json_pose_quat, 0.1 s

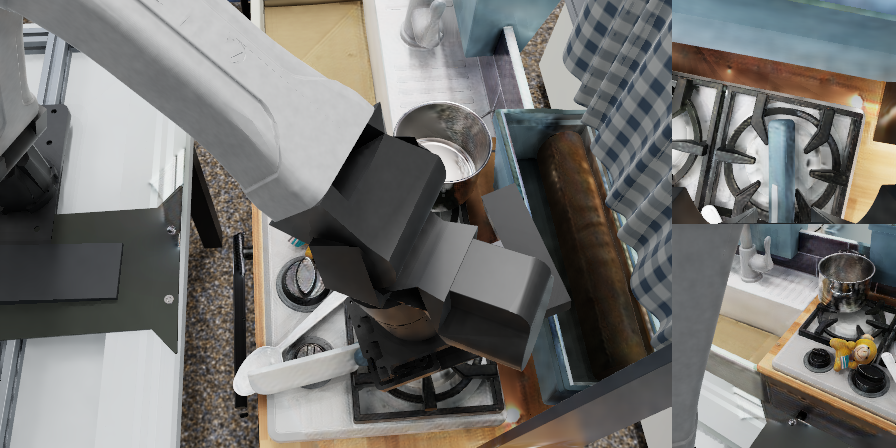R 342 -193 194, 31 8 -95, 21 -98 -2, 46. Camera 280 -356 745, 4 46 -89, 100 -8 1
{"arm": {"position": [0.342, -0.193, 0.194], "rotation": [0.026, -0.981, -0.101, -0.161], "gripper": 0.046}}

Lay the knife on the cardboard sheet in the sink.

{"arm": {"position": [0.343, -0.193, 0.184], "rotation": [0.025, -0.980, -0.104, -0.165]}}
